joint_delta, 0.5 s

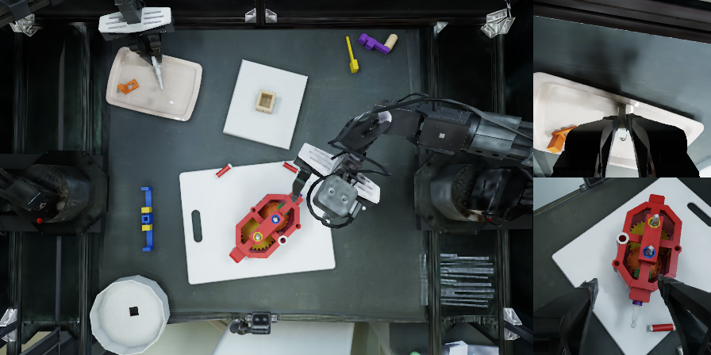R joints -22 -3 31 55 65 -106, -25 -98 168, -64 39 -66, 53 85 -2, 59. L joints 64 28 3 -11 73 -32, 325 258 26, -32 -5 -95, 15 -99 0, 8. Camera 15 -8 701, 3 -1 -100, 0 -100 1

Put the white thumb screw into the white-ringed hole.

R500500500500500500501 L470407514516525479492
